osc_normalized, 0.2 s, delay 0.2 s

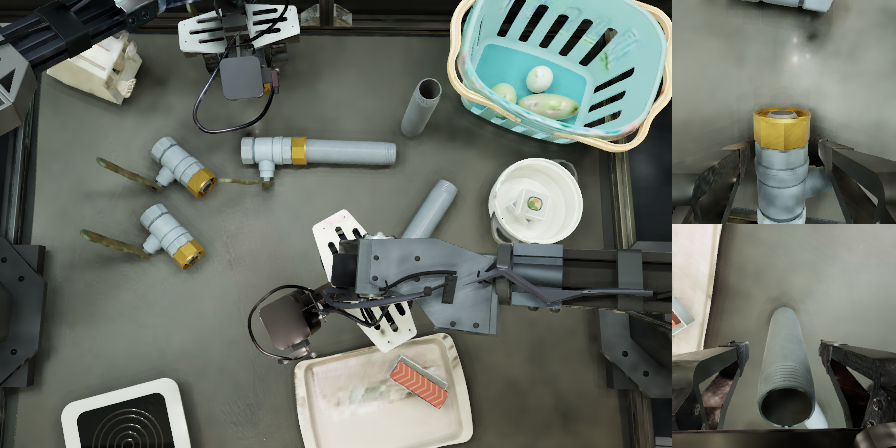R 42 -49 84, 0 1 -100, 87 50 1, 58. L 345 104 16, -18 -2 -98, -17 99 1, 52. Camera 15 -5 734, 15 -2 -99, 1 -100 2

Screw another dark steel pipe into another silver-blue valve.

[0.007, 0.000, 0.000, 0.000, -0.008, 0.000, 0.50, 0.000, -0.003, 0.000, 0.000, 0.000, 0.000, 0.70]
